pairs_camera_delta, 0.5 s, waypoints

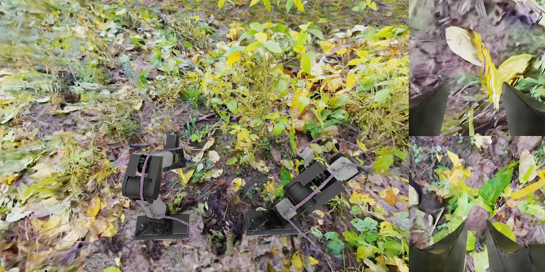R 413 174 955, -43 2 90, 72 -60 35, 20. L -147 151 1110, -5 13 99, 98 -18 8, 60. Camera 1361, -3 -53 -85

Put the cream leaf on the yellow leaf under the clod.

R: rotation rx=+0.1 ry=+0.0 rz=+0.0 grip=-3 | L: position x=-18 y=-19 z=+5 rotation rx=+1.6 ry=-3.9 rz=-4.3 grip=-1
